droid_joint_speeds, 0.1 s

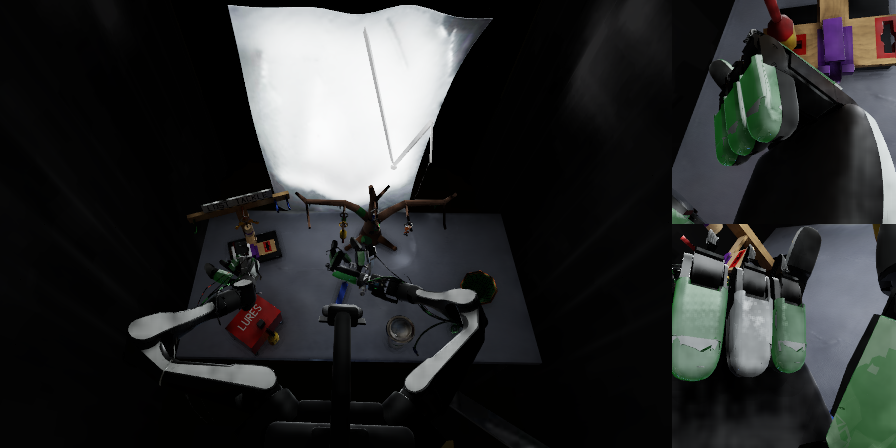R joints -40 -84 81 -38 45 -155, 520 4 165, 96 16 -24, 18 -98 6, 41, tips 39 105 68, 42 39 75, 23 75 5, 37 73 -8, 46 76 -27. L joints 31 -34 38 55 44 97, 408 411 196, 18 96 -19, 59 -26 -76, 60, tips 18 -114 84, 20 -28 87, 17 -74 18, 35 -74 8, 51 -73 -3. Camera -157 2 1291, 56 2 -83, 4 -100 0

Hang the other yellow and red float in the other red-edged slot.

[-0.07, -0.14, 0.26, 0.01, 0.18, -0.09, 0.60, 0.000, 0.000, 0.000, 0.000, 0.000, 0.000, 0.000, 0.000, 0.000, 0.000, 0.000, 0.000, 0.000, 0.000, 0.000, 0.00, 0.02, -0.01, -0.01, 0.00, 0.03, 0.41, 0.000, 0.000, 0.000, 0.000, 0.000, 0.000, 0.000, 0.000, 0.000, 0.000, 0.000, 0.000, 0.000, 0.000, 0.000]
